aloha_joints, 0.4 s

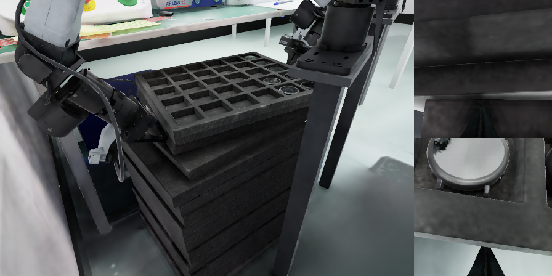R joints 15 160 16 85 -34 -47, 187 -84 -165, 28 65 -71, 94 -34 6, 0. L joints 39 162 103 -68 16 -22, 269 391 -165, -26 -58 -77, 92 -40 -1, 0. Camera -77 675 127, 51 -65 -56, -80 -60 -3
[0.687, 2.830, 1.804, -1.181, 0.284, -0.381, 0.00, 0.260, 2.795, 0.287, 1.484, -0.589, -0.820, 0.00]

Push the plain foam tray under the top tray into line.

[0.739, 2.796, 1.717, -1.271, 0.297, -0.329, 0.00, 0.307, 2.675, 0.351, 1.414, -0.644, -0.799, 0.00]
